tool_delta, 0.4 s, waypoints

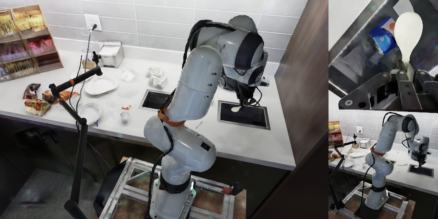R 443 815 851, 3 100 0, -50 2 86, 10. Camera 877, 0 71 71, 100 0 0

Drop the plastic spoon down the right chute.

R506502492498502500490
